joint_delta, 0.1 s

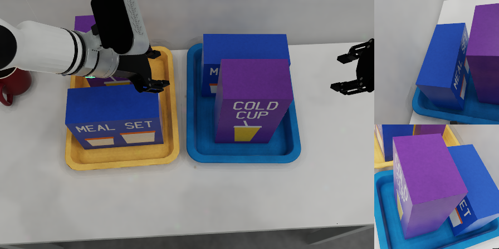R joints 63 38 10 79 -28 39 -85, 427 -285 248, 35 37 -86, 90 -37 21, 50. L joints -46 -98 -88 -85 121 -78 45, 456 54 251, 36 -51 -78, -93 -22 -29, 51. Camera 98 24 772, 42 -3 -91, -7 -100 0

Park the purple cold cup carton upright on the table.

R548553502389485623478499 L431496505581467493555499
